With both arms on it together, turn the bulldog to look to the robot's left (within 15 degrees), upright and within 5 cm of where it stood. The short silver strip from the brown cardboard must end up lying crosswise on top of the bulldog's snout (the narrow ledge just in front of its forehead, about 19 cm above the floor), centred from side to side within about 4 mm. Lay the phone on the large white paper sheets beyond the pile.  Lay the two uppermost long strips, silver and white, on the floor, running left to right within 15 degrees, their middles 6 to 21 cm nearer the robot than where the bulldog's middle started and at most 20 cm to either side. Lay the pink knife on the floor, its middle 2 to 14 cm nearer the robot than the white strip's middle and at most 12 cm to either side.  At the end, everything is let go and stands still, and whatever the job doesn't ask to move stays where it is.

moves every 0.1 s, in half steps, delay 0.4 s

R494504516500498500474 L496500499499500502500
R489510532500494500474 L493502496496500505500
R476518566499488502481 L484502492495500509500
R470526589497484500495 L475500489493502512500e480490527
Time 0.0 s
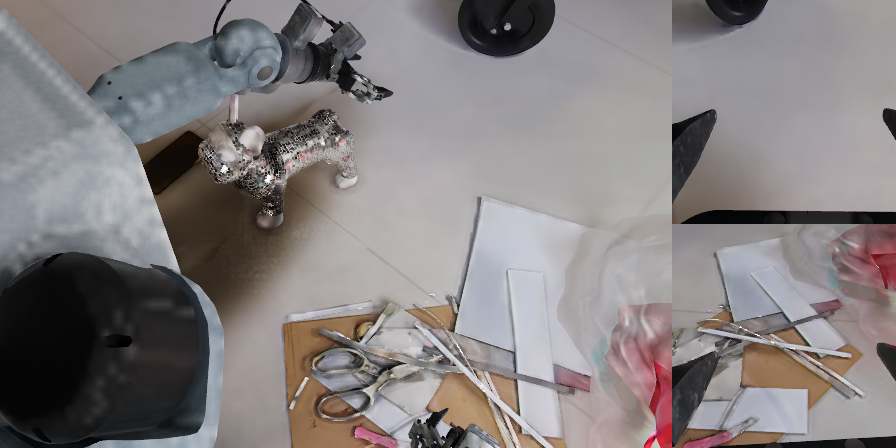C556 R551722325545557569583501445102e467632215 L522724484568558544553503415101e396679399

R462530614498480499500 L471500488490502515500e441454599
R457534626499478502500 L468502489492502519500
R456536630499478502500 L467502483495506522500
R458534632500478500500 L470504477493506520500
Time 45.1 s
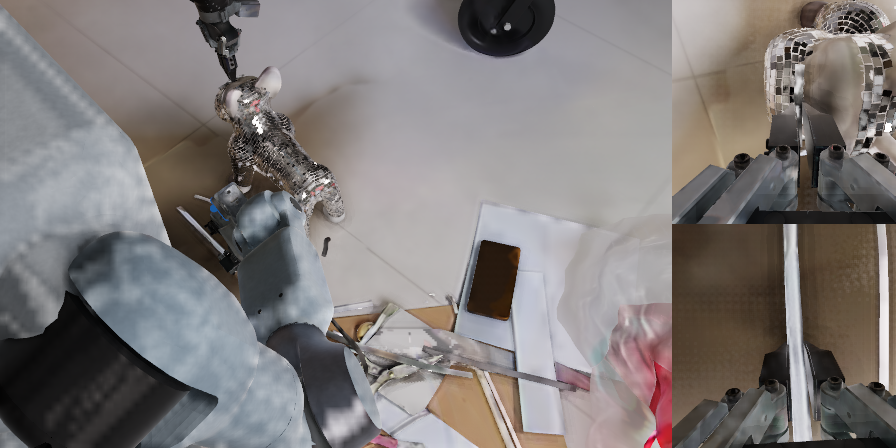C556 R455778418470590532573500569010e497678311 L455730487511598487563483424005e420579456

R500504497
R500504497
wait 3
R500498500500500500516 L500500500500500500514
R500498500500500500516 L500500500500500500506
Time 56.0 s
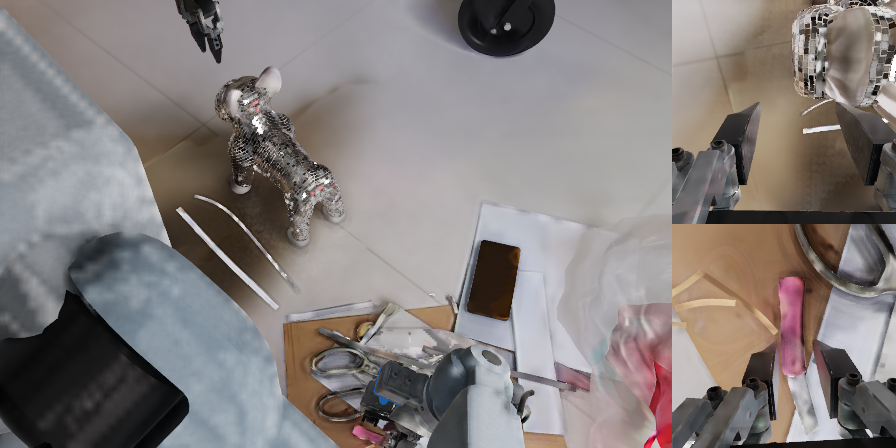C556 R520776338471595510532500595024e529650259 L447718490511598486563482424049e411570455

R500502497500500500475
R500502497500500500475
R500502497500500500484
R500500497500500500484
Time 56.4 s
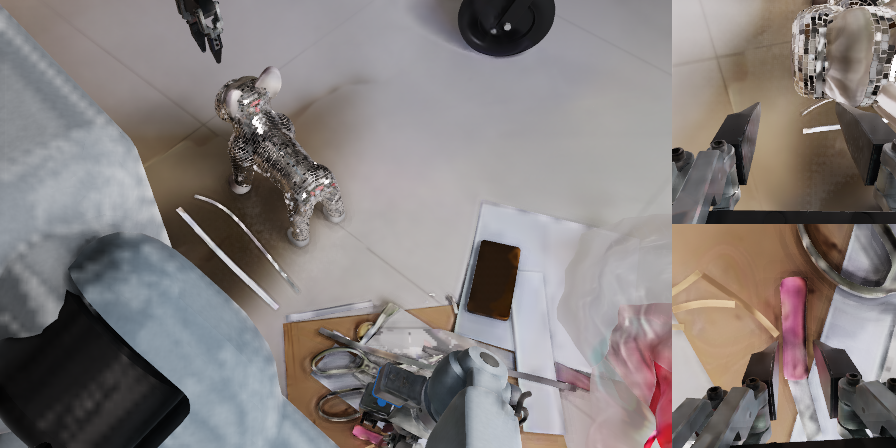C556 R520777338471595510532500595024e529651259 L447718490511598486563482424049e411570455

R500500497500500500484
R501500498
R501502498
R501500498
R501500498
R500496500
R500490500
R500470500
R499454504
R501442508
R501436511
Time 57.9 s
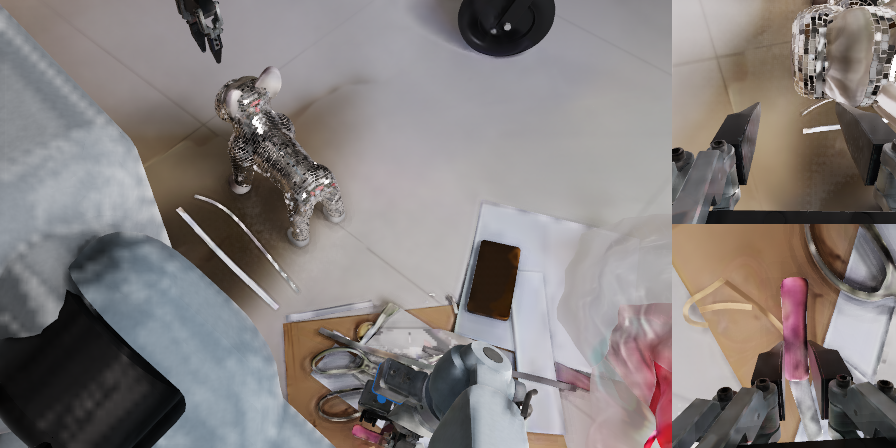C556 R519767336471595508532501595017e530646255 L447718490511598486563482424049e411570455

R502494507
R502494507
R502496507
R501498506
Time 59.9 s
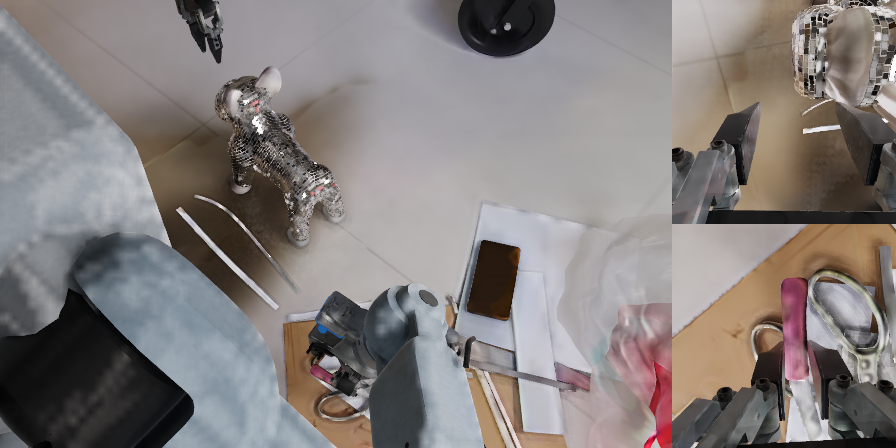C556 R497763360474595515552500585017e524658265 L447718490511598486563482424049e411570455

R400506588499524502490
R402514580499520504490
R407522568499518507490
R432540553497510503490
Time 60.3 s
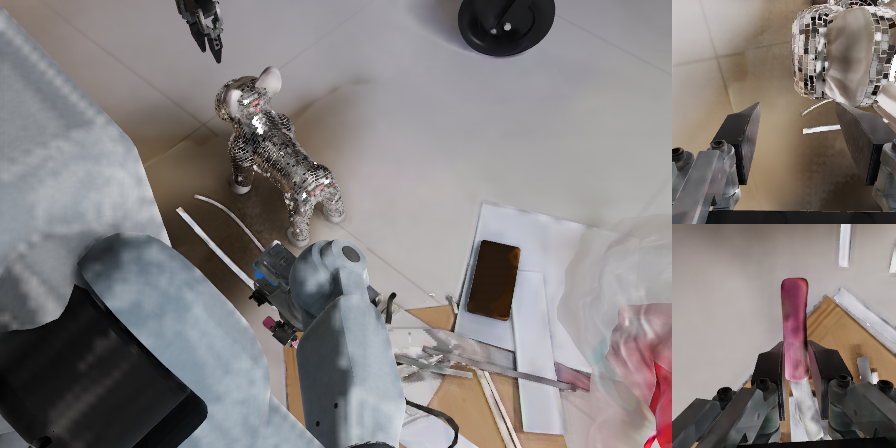C556 R477763380478596520565499576017e506672276 L447718490511598486563482424049e411570455

R440548547499506502490e421512554
R458554535e440506547
R458552528
R476544516
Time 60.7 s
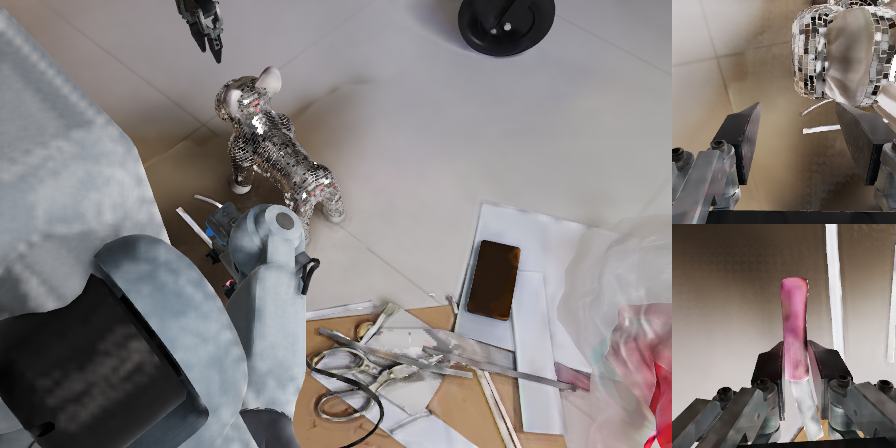C556 R460766396479595523573500568017e480683288 L447718490511598486563482424049e411570455

R485536508
R495524503
R496516499
R498506499499500502516
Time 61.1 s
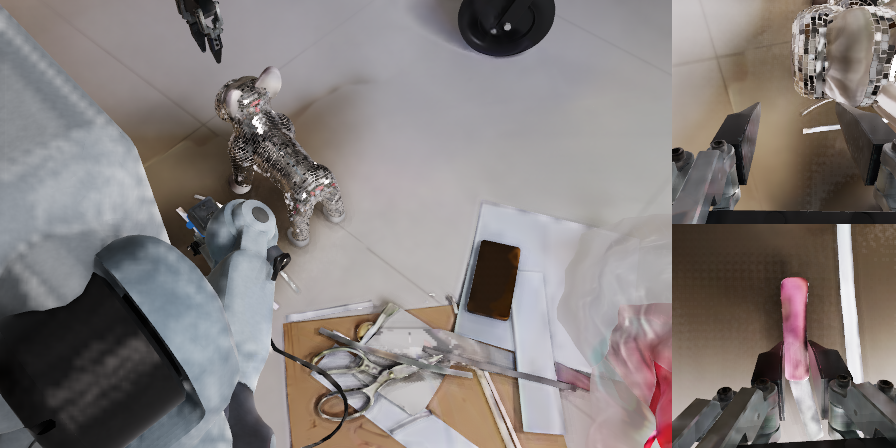C556 R453775403480595523574499567017e471684296 L447718490511598486563482424049e411570455

R497500500499500502516
R499498502500500500514
R497498500500500500505
R498486499
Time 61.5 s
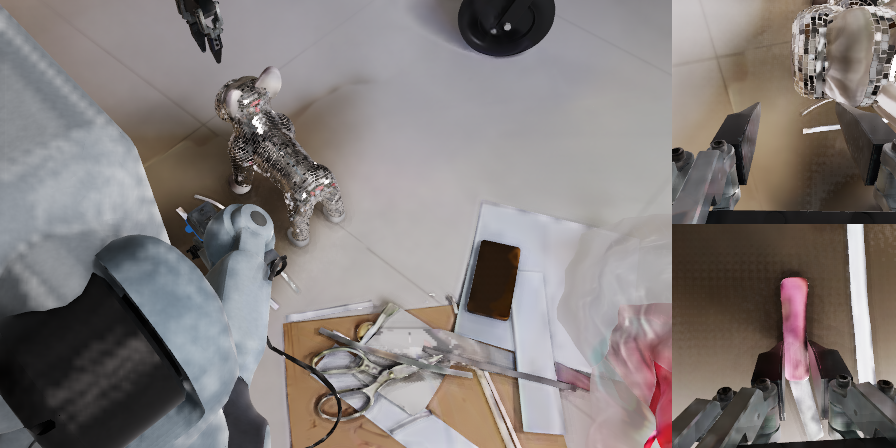C556 R452778403479595523574500567018e470684298 L447718490511598486563482424049e411570455

R501476496
R509454489502498501500
R513436482505498504500
R524422478510500506500
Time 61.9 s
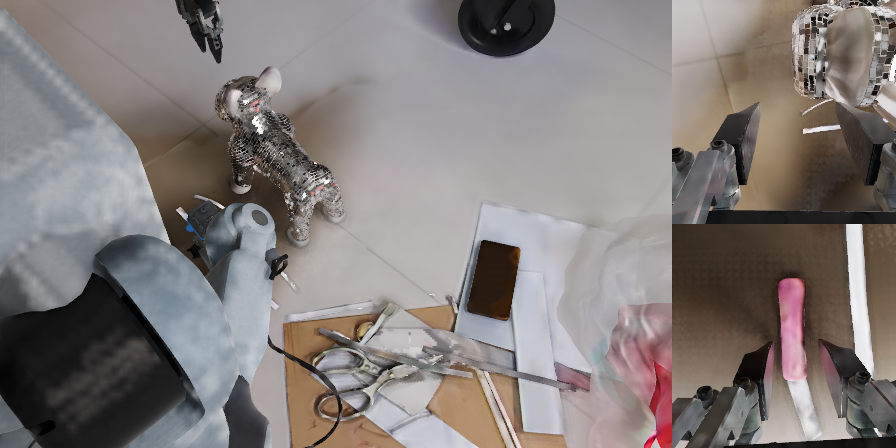C556 R452777403479595523574501567032e471684297 L447718490511598486563482424049e411570455

R527416471514500512500
R531422469517500514500
R531428469518500513500e498490428
R523450475512500510500e490492447
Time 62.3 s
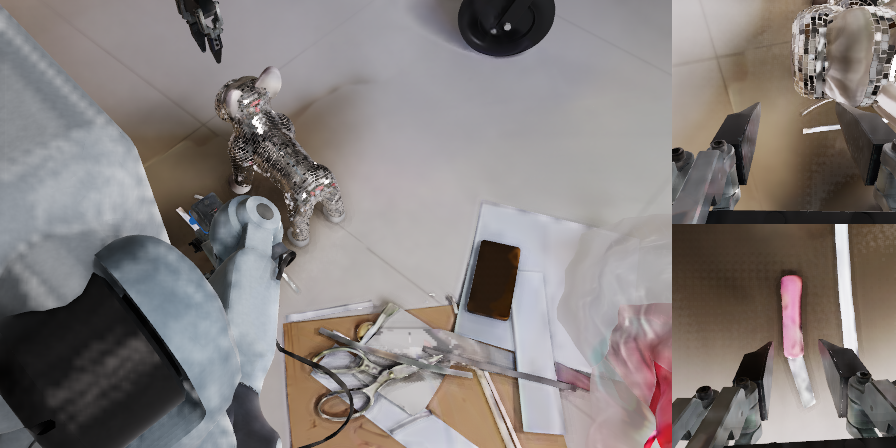C556 R455766400476594525574501567032e474683290 L447718490511598486563482424049e411570455

R514468483509502508500
R506486492
R499498494
hold
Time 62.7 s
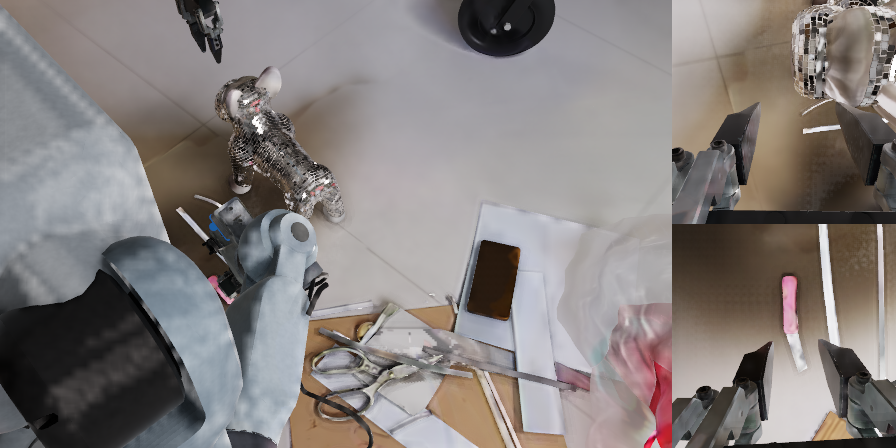C556 R461752394467588535573500568032e476682278 L447718490511598486563482424049e411570455

hold
hold
hold
hold
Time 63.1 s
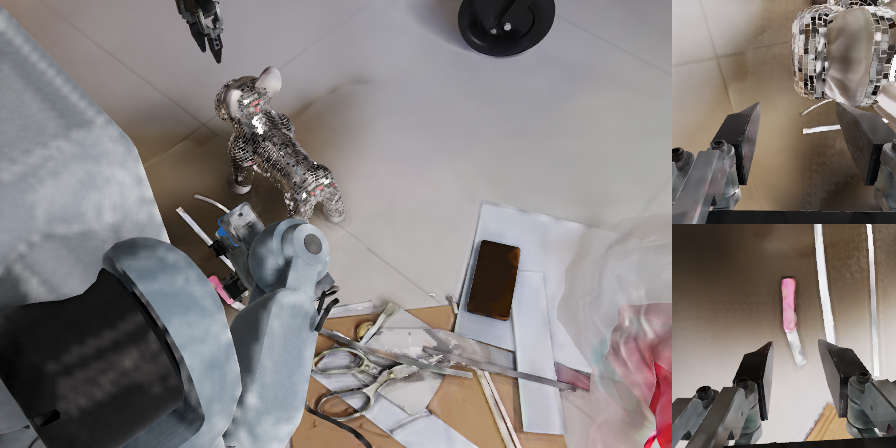C556 R462750393467587537574500567032e475681275 L447718490511598486563482424049e411570455

hold
hold
hold
hold
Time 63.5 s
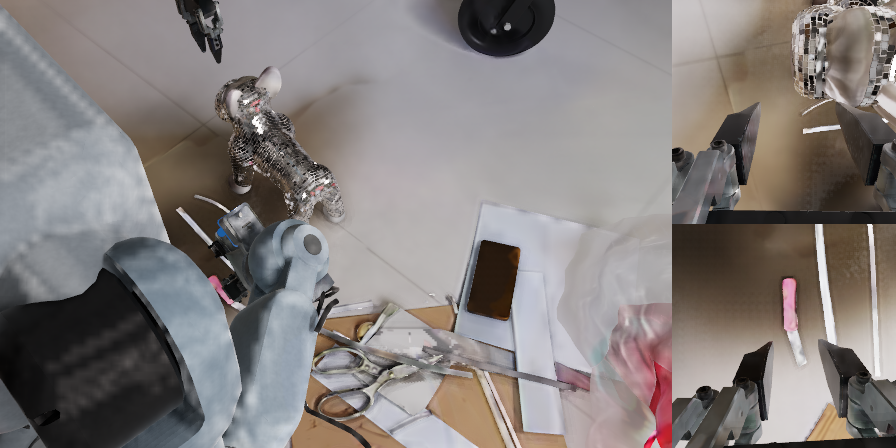C556 R462750393467587537574500567032e475681275 L447718490511598486563482424049e411570455

hold
hold
hold
hold
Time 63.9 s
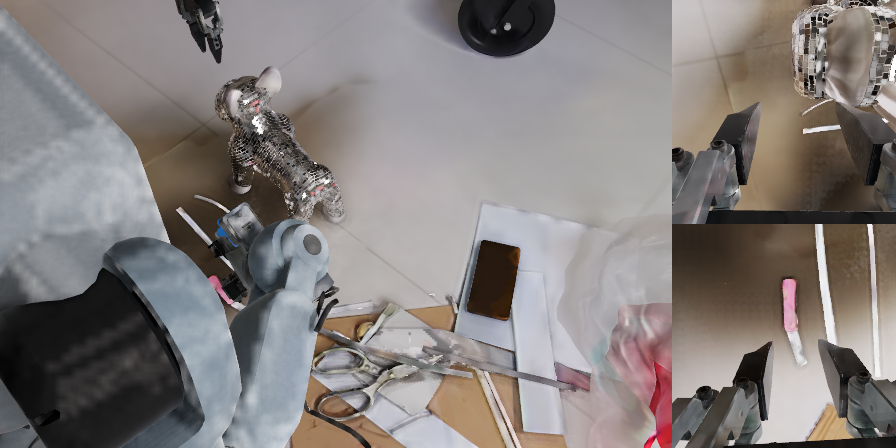C556 R462750393467587537574500567032e475681275 L447718490511598486563482424049e411570455

hold
hold
hold
hold
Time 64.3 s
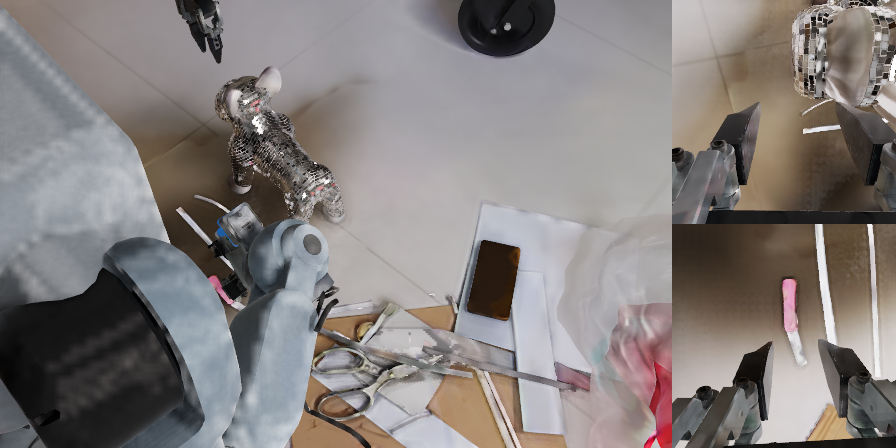C556 R462750393467587537574500567032e475681275 L447718490511598486563482424049e411570455

done
